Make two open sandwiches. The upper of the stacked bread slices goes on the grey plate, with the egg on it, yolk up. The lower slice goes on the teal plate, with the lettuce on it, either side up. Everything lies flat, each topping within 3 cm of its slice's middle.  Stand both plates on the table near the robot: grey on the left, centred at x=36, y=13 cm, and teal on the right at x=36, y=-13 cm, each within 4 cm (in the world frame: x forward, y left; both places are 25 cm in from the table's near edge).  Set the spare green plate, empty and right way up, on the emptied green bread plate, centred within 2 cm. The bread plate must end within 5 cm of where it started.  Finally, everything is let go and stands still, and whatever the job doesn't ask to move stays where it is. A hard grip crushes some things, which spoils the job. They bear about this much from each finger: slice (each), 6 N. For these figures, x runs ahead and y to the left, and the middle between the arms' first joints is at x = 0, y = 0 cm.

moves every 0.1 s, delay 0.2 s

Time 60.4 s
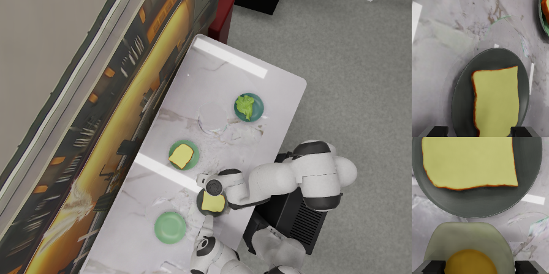C584 R511822224506600501403506525053e584686240 L500820167516577562516436575048e554680144

R487509448 L496499500506503500500
R486510444 L497503507503504501500
R486511446 L498504508502504501500
R489510460 L497504506502503501500
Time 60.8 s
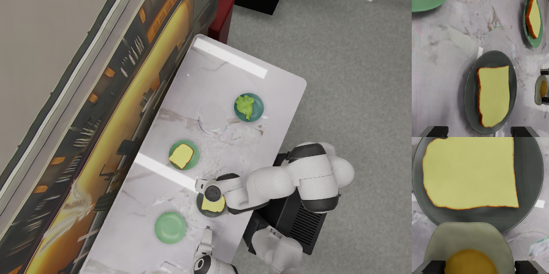C584 R509823213505600500403505523053e582688238 L500817162516572568515430570048e554680140

R491508473 L497504505
R495505487502502499500 L496504504
R497502497502502499500 L496504503
R499500500503502499500 L496504503
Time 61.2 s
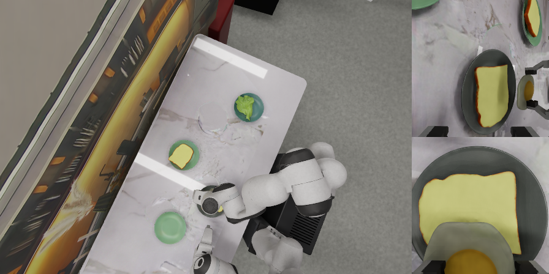C584 R506825202505600499403505522053e578690235 L500817162517571568516430570048e554680140

R500499501503502499500 L497504502
R501499501503502499500 L497504501
R501499501503502499500 L498502500
R501499501503502499500
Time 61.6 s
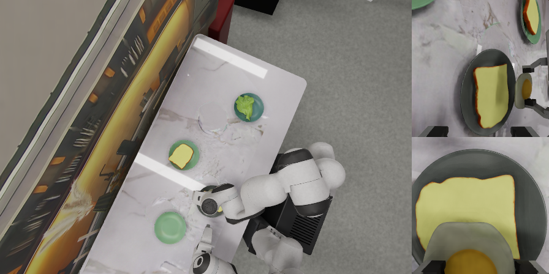C584 R506826202505600499403505522053e577691235 L499818163518571568518430569048e552680141

R501499501503502499500
R501499501502502499500
hold
hold
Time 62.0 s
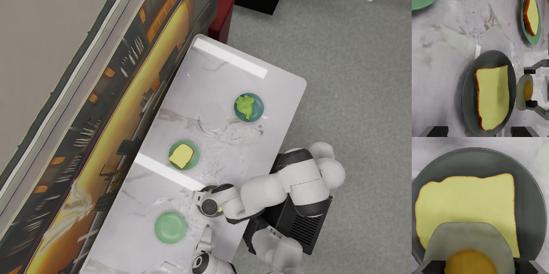C584 R506826203505600500403505524053e577691235 L499818163517570569517429568048e551681141

hold
hold
hold
hold
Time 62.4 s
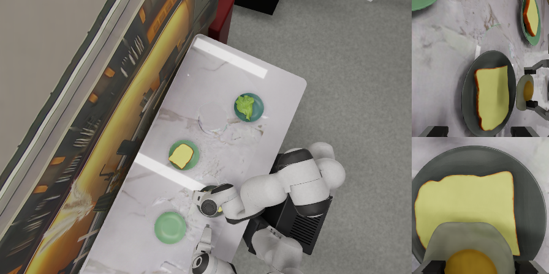C584 R506825203506600501403505525053e577691235 L499818163517570569517429568048e551681141

hold
R500513485499500499500
R500525471497500497500
R499530468497500497500
R498532470497500497500
R496527483
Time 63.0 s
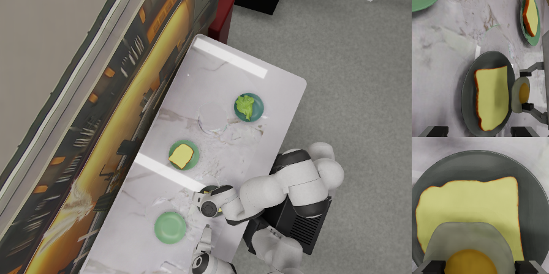C584 R507829198508600500403508524053e574693234 L499818163517570569517429568048e551681141

R494522493
R494517499
R494514501
R495509501499500503500
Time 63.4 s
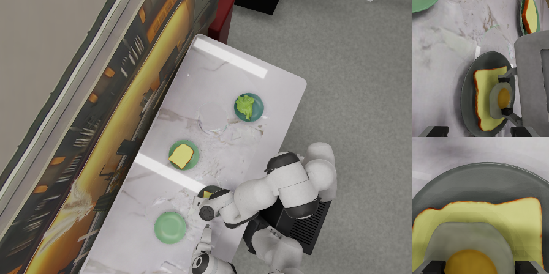C584 R507835194511599499404511524053e569697232 L499818163517570569517429568048e551681141

R495504500499500503500
R495503500499500503525
R495502500499501503525
R496502500499501503515
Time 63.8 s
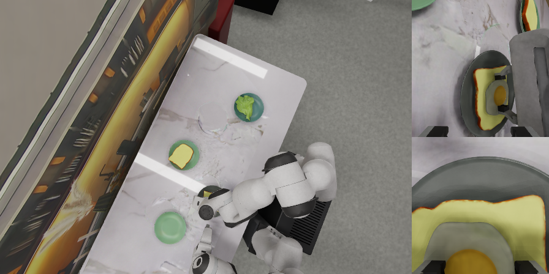C584 R507836194511599499404511524062e568699232 L499818163517570569517429568048e552681141

R497503500499500503500
R497503500499500503500
R497503500499500503500
R499503500
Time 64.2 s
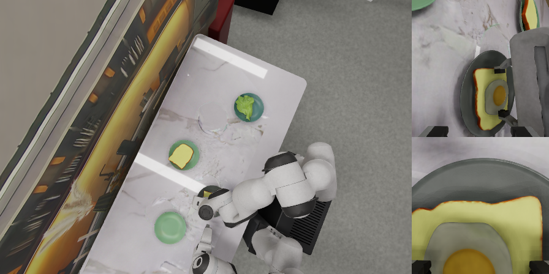C584 R506836194511599499404510524076e568699232 L499818163517570569517429568048e552681141

R500503500
R502500500
R502496500
R500484501
